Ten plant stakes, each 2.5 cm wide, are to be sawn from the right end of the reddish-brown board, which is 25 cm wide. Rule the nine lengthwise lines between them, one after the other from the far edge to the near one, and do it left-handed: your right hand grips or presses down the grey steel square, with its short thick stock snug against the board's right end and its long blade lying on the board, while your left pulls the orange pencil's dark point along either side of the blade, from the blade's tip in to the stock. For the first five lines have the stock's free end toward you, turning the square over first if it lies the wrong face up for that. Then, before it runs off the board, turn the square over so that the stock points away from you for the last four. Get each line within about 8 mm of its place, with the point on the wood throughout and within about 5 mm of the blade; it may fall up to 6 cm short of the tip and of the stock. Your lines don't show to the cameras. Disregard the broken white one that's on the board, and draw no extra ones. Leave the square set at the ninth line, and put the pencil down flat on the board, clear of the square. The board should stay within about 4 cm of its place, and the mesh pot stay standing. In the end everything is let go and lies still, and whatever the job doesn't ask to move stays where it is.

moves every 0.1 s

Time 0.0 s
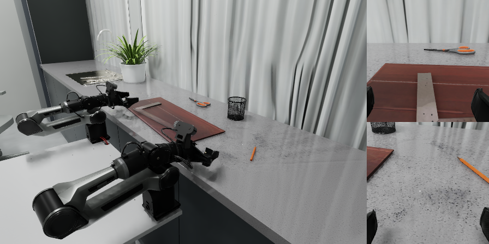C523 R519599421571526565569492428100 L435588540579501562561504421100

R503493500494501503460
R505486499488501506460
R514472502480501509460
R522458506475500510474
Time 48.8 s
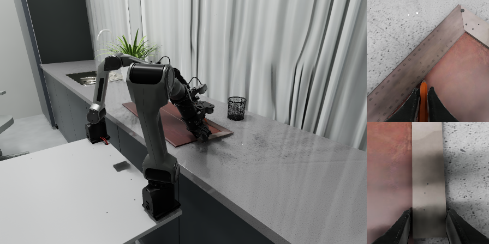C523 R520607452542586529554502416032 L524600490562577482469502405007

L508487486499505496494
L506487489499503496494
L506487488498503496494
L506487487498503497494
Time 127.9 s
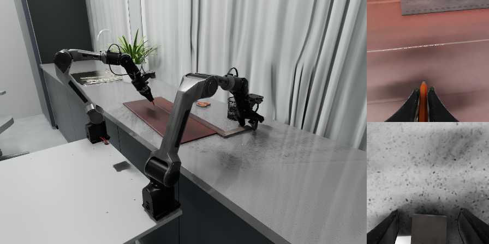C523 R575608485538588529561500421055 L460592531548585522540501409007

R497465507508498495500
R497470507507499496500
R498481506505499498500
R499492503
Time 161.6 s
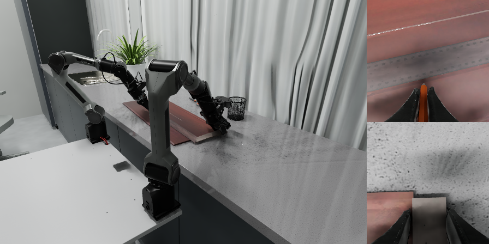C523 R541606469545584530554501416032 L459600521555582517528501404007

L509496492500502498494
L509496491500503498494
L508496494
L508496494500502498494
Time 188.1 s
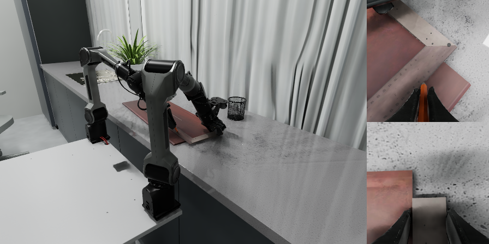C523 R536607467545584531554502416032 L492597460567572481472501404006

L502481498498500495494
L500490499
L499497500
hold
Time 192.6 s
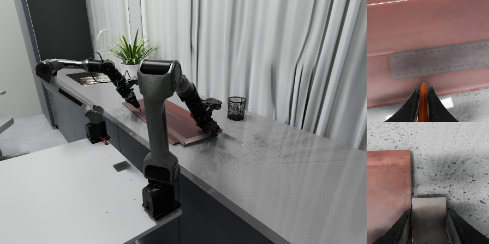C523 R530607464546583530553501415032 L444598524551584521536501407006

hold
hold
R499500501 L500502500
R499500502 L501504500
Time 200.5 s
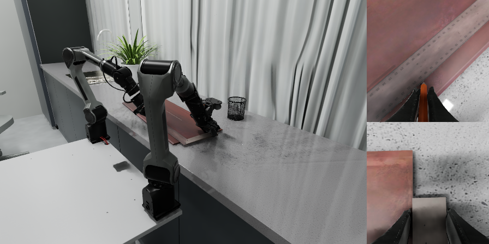C523 R530607464546583531554501416032 L470600483561578487478501402006

L506491487499503497494
L506491486498503496494
L507491486498504496495
L505491489499503497495
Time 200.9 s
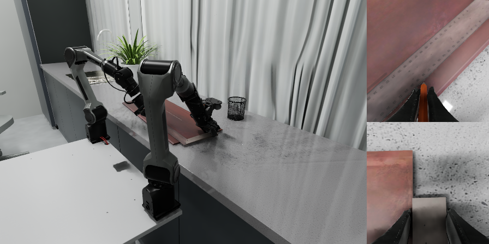C523 R530607464546583531554501416032 L472600480561578486476501403006

L505491489499503497494
L506491487499503496495
L506490486498503496494
L507490485498503496494
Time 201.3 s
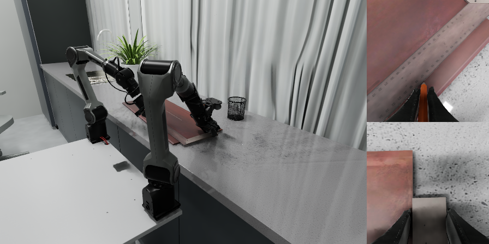C523 R530607464546583531554501416032 L474600478562577484474501403006

L505490488498503497495
L505489488499503496494
L506489487499503496494
L507489486498503496494
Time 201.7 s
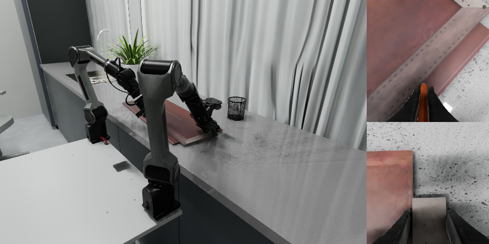C523 R530607464546583531554501416032 L476600475562577483472501404006

L507489486498503496495
L505489489498503496494
L505488488498503496494
L506488487498503496495
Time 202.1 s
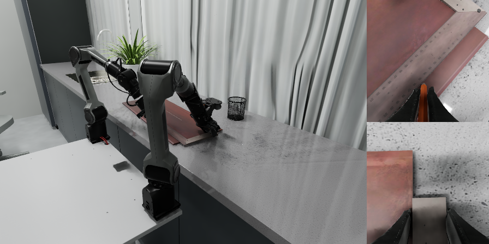C523 R530607464546583531554501416032 L477600473562576482471501404006

L507488485498504496495
L507488484498504496495
L505488487499503496494
L505487487498503496494
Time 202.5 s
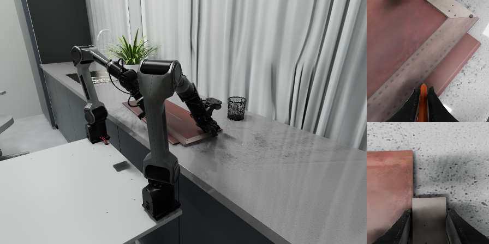C523 R530607464546583531554501416032 L479600469562576480469501405006

L505487487498502496495
L506487486498503496495
L506487485498503495495
L504487488498503495495
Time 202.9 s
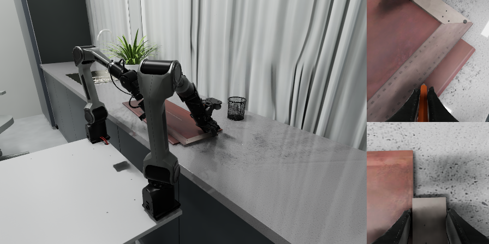C523 R530607464546583531554501416032 L481600466562575479467501406006

L504487488498502496495
L505486487498502496495
L506486485498503496494
L506486486498503496495
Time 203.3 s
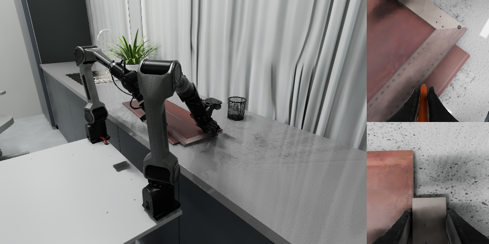C523 R530607464546583531554501416032 L483600464563575478466501406006

L504486489498503496494
L504485488498503495495
L505485487498503495495
L506485485497503495495
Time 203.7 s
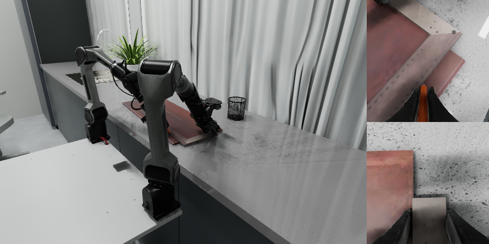C523 R530607464546583531554501416032 L484600461563574477464501407006

L506485486497503495495
L504485488498502496495
L503481490497502495495
L503478492497501495495
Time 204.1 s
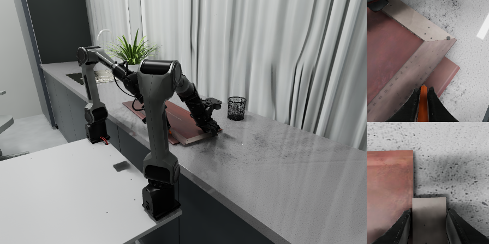C523 R530607464546583531554501416032 L486600459563574476463501407006

L503475493497501494495
L503475493497501494495
L502476495497501494495
L501476496497501494495
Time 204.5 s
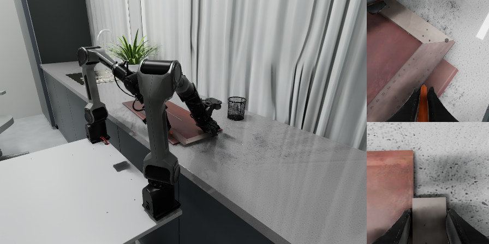C523 R530607464546583531554501416032 L486600458563574475463500407006

L501476496497501494495
L501476496497501494495
L501476496497501494495
L501477497497501495495
L501481498498501496495
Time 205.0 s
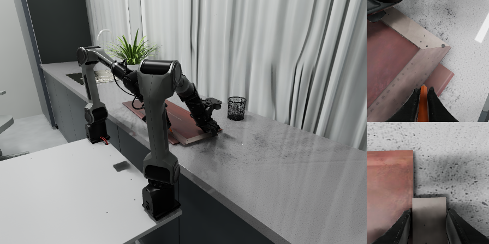C523 R530607464546583531554501416032 L487596457565571474463500407006

L500488499499501497495
L499495500
hold
hold
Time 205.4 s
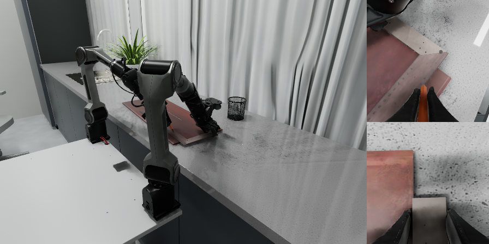C523 R530607464546583531554501416032 L487594457566570473462500407006

hold
hold
L500494503
R500501500 L501487506
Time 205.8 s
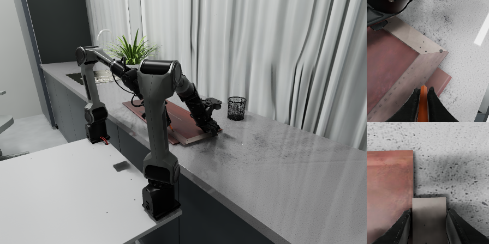C523 R530607464546583531554501416032 L487593457566570473461501408006

L506486517499497499495
L511488528498495497495
L520499544497491494495
L526508553496489490495
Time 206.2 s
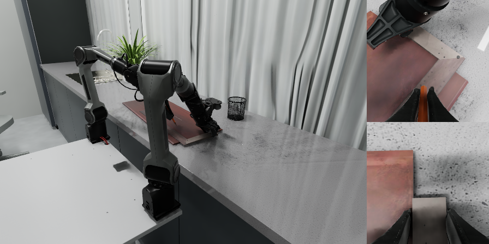C523 R530607464546583531554501416032 L490590467570567476467501406006

L526512560496487488495
L524510562496486486495
L519507565497485485495
L515504566498485484495
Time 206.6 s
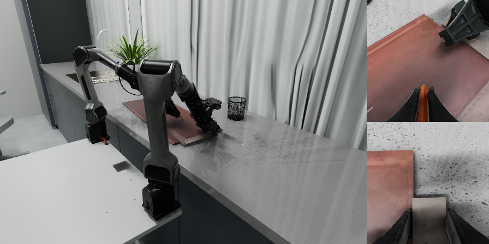C523 R530607464546583531554501416032 L497595488581557486482502402006

L509502568500484484495
L504501569502483484495
L499504564504484485495
L497507559503484485495
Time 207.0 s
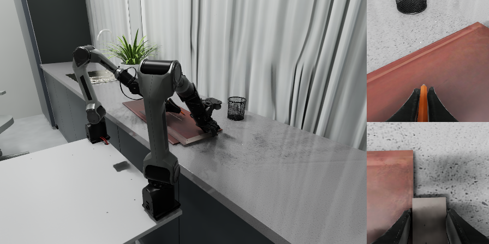C523 R530607464546583531554501416032 L497598509589545502499507400006

L496515539502489485495
L496523520501494484495
L498521508500497488495
L500513506500498492495
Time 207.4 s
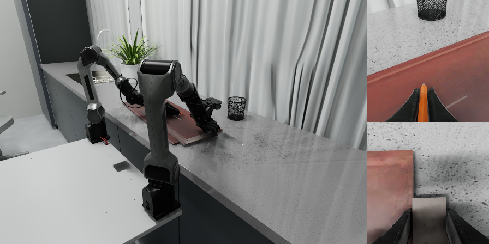C523 R530607464546583531554501416032 L496602515595531508506508400006

R500500500500500500514 L499512505499498498495
R500500500500500501509 L499511505
R500500500500500501506 L498510504
L498510504
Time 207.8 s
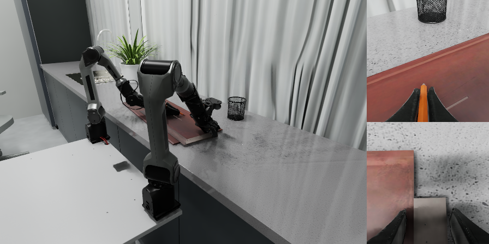C523 R530607465546583531555501416040 L496602515595529508506508401006

L498510504
L498510504
L498510504
R500500500500501500506 L497507503499498501514
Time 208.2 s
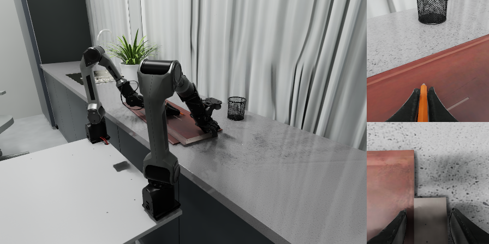C523 R530607465546583531554501416041 L496603516596528508506508401008

R500499500500501500506 L496504503499499501511
R500494500500501500510 L495503502499499501511
R500489500500500500507 L497494502
R499478499500500499511 L498493501
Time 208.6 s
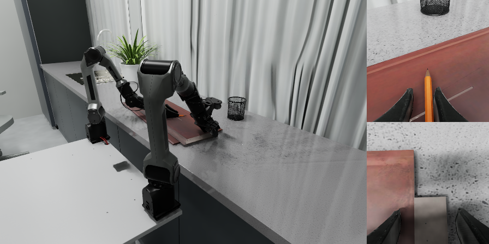C523 R530606464545584530554501416053 L494605516595531509507507401019

R498469498500500499509 L499493500
R495455495501500499505 L501484500501500497511
R491447493 L502474500501500497511
R488442491 L500462500501500496535
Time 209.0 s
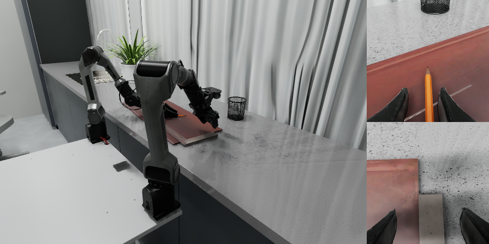C523 R528593464545584530554502416060 L493604516594533509507507401036

R488442490 L499451500501500495531
R492460492 L491440499501500495517
R496478494 L484434498501500495500
R499491497 L478430498501500495500
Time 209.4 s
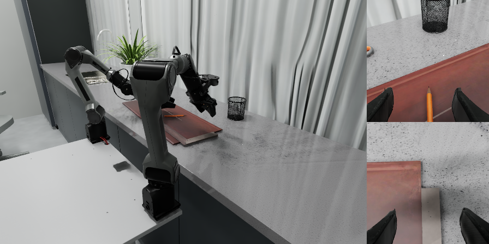C523 R525583462545584530554501416060 L490588516595531509508507401059

R501494499 L476431498501500496500
R501493500 L484451498500500496500
R502493500 L493472499500500497500
R501494500 L499486499
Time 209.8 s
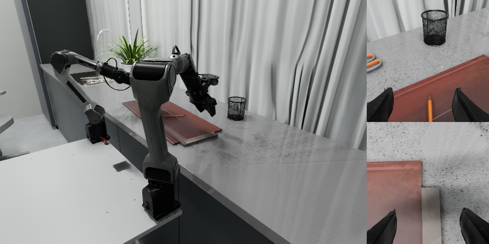C523 R525582462545584530554502416060 L484576516595530509508507401059

R502496499 L502488499
R502498499 L503487500501500496500
R502499499 L503486500501500496500
R501499500 L502488499500500496500
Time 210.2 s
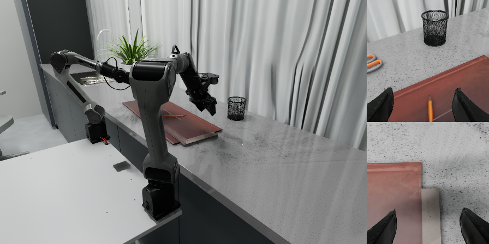C523 R525581462545584531554502416060 L485575516595529510508508401059

L502491499
L501495499
L501497499
hold
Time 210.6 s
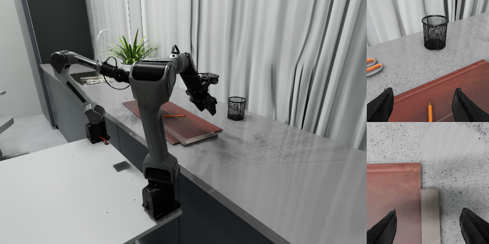C523 R525581462546584531554502416060 L485573516596528510508507401059

hold
hold
hold
hold
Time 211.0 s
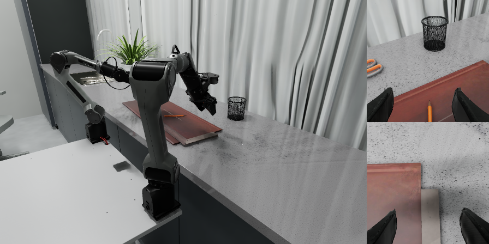C523 R525581462546584531554502416060 L485573516596527510508507401059

hold
hold
hold
hold
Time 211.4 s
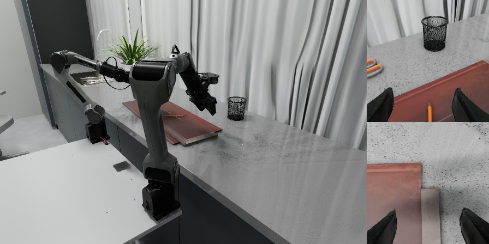C523 R525581462546584531554502416060 L485573516596527510508507401059

hold
hold
hold
hold
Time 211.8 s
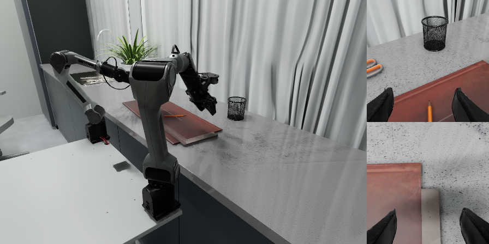C523 R525581462546584531554502416060 L485573516596527510508507401059

done
